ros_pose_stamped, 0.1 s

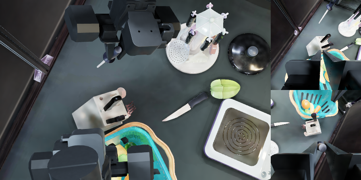R 233 -72 250, 5 57 -82, 77 50 39, 12. L 203 85 237, 27 -53 -80, -89 -45 0, 5. Camera 144 57 796, 5 -15 -99, -92 -38 1
right_pose: {position: {x: 0.2333, y: -0.0718, z: 0.2497}, orientation: {x: -0.413, y: -0.860, z: -0.280, w: 0.107}}
right_gripper: {position: 0.0124}
left_pose: {position: {x: 0.2034, y: 0.0849, z: 0.2369}, orientation: {x: 0.807, y: -0.500, z: 0.267, w: 0.164}}
left_gripper: {position: 0.0046}

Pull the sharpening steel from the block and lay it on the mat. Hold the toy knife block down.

right_pose: {position: {x: 0.2688, y: -0.1385, z: 0.1649}, orientation: {x: -0.574, y: -0.811, z: -0.108, w: 0.040}}
right_gripper: {position: 0.0000}
left_gripper: {position: 0.0045}
